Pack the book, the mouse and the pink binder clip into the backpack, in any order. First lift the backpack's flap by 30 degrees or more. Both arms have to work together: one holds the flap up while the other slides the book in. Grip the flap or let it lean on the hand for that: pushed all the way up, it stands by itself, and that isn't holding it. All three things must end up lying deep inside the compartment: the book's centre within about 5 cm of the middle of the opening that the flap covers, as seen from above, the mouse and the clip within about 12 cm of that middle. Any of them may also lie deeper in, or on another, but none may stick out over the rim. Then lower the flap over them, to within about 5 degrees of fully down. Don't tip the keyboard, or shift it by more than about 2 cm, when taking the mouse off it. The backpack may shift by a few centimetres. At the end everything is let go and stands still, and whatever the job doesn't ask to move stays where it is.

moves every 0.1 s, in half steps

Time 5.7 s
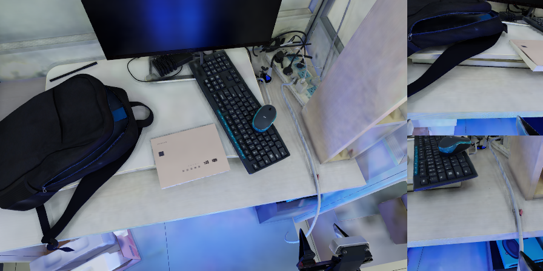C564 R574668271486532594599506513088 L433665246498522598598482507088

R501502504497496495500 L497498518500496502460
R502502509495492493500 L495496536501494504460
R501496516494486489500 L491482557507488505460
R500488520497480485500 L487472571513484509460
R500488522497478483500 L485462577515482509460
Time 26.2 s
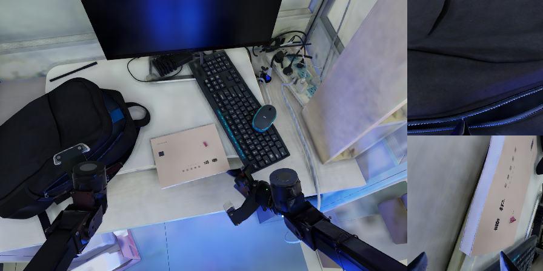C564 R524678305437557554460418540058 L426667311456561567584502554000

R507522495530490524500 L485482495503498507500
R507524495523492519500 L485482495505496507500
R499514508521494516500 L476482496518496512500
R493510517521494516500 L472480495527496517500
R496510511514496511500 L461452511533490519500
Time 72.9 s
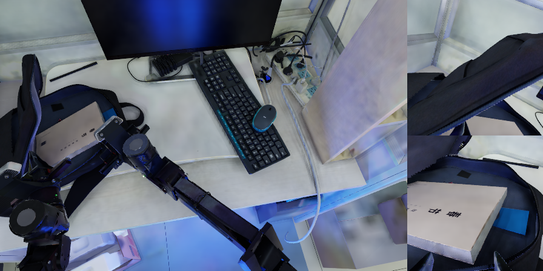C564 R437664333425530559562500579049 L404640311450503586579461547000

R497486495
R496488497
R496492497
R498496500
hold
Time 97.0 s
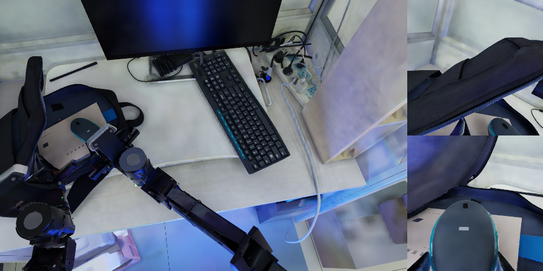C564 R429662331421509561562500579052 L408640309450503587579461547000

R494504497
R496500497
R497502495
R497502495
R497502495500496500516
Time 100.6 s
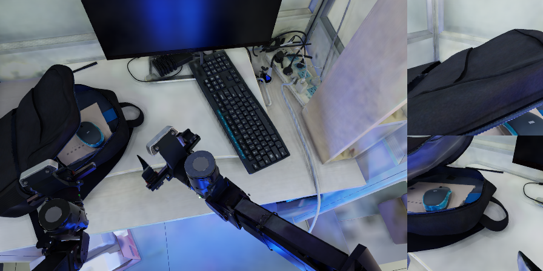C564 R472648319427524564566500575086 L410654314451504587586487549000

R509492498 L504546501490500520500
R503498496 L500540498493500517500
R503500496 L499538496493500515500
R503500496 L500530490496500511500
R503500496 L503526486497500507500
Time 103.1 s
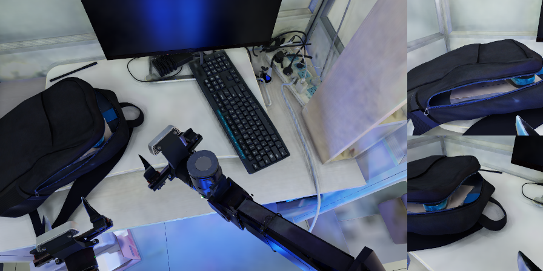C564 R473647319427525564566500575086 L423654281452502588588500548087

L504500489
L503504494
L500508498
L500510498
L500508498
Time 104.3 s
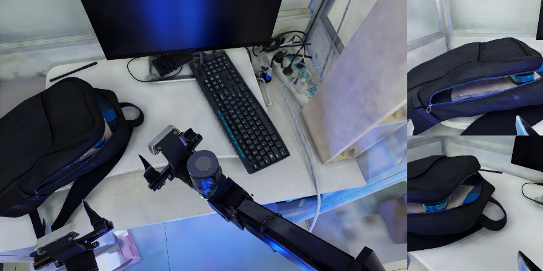C564 R473647319427525564566500575086 L424654280452503587588501548087

hold
hold
hold
hold
hold
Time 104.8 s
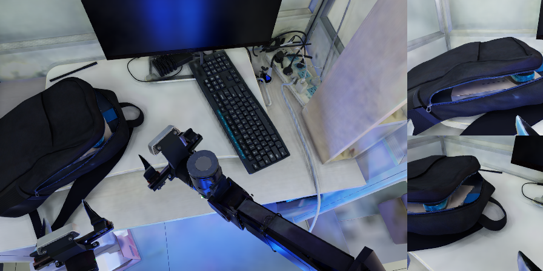C564 R473647319427525564566500575086 L424654280452503587588501548087

hold
hold
hold
hold
hold
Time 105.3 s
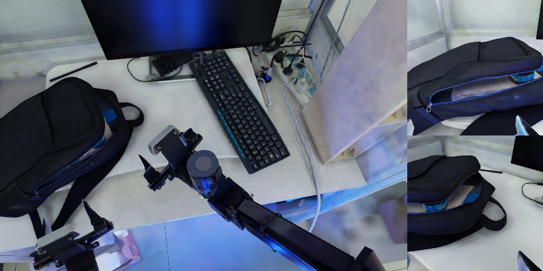C564 R473647319427525564566500575086 L424654280452503587588501548087

done
